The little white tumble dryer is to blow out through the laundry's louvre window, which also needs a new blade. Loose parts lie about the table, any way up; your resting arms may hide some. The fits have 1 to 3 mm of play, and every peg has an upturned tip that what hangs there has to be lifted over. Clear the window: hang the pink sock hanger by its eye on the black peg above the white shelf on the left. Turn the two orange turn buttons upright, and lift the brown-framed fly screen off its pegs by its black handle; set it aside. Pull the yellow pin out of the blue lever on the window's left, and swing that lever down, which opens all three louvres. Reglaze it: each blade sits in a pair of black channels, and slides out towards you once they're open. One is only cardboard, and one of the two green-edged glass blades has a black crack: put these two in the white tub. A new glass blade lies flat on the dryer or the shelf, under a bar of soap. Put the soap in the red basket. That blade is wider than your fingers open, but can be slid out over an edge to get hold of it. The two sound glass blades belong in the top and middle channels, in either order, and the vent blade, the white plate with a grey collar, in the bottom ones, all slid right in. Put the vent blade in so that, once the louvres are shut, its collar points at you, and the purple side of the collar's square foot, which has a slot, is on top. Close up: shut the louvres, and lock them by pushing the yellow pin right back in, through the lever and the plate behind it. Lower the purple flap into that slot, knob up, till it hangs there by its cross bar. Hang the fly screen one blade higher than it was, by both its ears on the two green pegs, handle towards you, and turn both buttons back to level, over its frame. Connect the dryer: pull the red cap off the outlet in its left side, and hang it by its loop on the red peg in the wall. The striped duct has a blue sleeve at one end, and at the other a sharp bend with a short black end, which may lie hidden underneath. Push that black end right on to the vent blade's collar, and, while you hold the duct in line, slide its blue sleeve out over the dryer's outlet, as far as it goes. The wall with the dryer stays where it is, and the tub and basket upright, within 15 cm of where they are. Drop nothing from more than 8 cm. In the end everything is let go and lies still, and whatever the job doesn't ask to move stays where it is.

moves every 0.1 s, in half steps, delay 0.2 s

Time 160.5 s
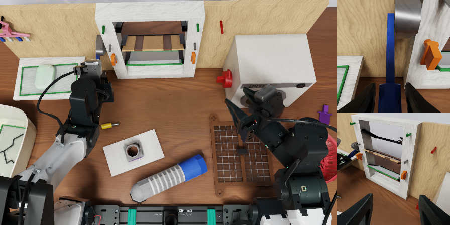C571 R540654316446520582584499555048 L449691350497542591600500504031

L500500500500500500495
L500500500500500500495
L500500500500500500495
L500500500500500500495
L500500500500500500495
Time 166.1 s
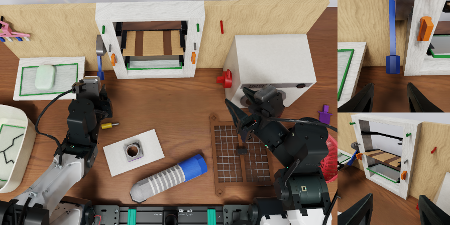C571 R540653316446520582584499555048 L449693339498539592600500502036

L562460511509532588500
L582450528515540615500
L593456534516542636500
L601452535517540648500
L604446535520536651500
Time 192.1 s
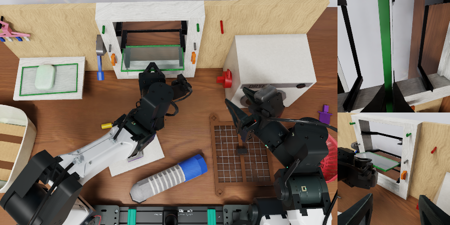C571 R540653316446520582584499555048 L490679350497528596501596472005

L498520553
L497520555
L497518550
L500516540
L498514535
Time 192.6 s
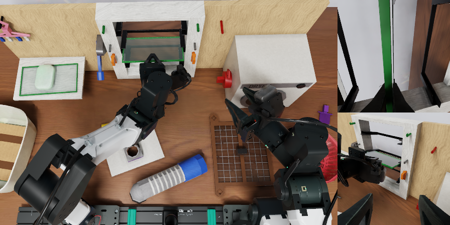C571 R540653316446520582584499555048 L490682359497527596502596473005

L500512527
L499510524
L500508513
L499508511
L499508511
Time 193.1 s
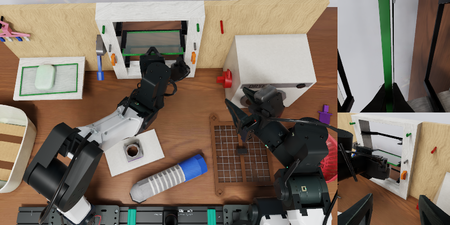C571 R540653316446520582584499555048 L489683365497527596502596473005

L499508511
L499508511
L499508511
L499508511
L499508511
L498508513
L499508511
L499508511
L499508511
L499508511
L499506506499500502540
L501504503499500502540
L500504496499500502527
L504504488
L504504488
L504504488
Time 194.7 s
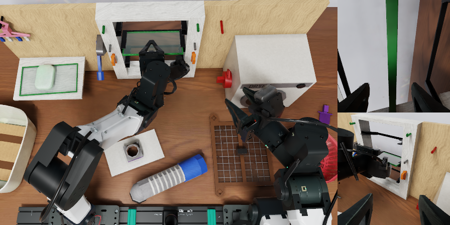C571 R540653316446520582584499555048 L489683366496527596503596473046

L503504490
L503504490
L500504491
L500504491
L500504491
L499504493
L501502494
L500498496
L500496496
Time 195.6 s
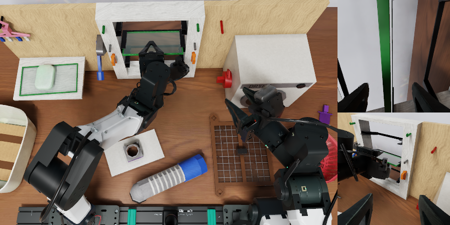C571 R540653316446520582584499555048 L489684365496527596503596473047

L499496497
hold
hold
hold
L500496487498500499536
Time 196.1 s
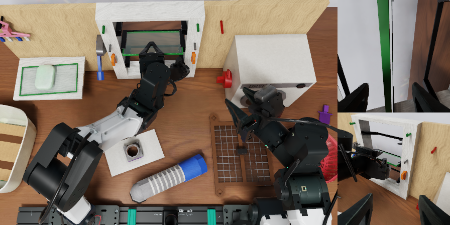C571 R540653316446520582584499555048 L489684365496527596502596473047

L500492473498500499536
L502486461501500498517
L503482454
L497484445498498499500
L492484436496496500500
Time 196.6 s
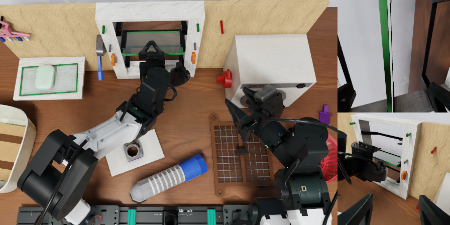C571 R540653316446520582584499555048 L489682360497528596500596472083

L466486438491490500500
L446488443487484500500
L406498455479474485500
L381504464475470469500
L361512477476462441500
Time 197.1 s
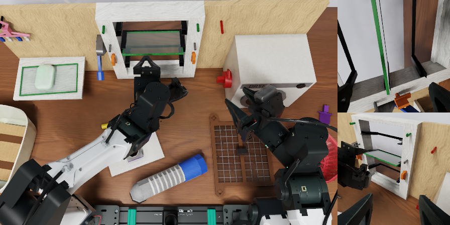C571 R540653316446520582584499555048 L484681345493537593495593462083

L360520485477460421500
L368532487480458402500
L379536486483456388500
L387536488486454381500
L395530490492452379500
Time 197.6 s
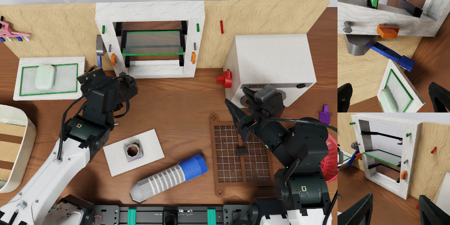C571 R540653316446520582584499555048 L454682339481554582531582453083

L395526494496452384500
L394518498500452390500
L401514506502458407500
L408506514504464421500
L429508525505474442500
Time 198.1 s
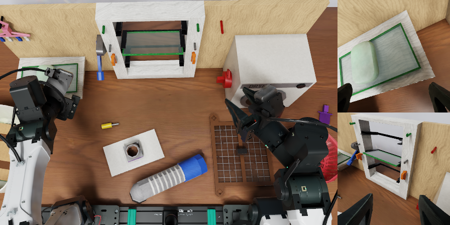C571 R540653316446520582584499555048 L420688334490569572593533481083

L441514533507482456500
L468516537506490471500
L481512537505496480500
L491500531506498488500
L492494525505500489500
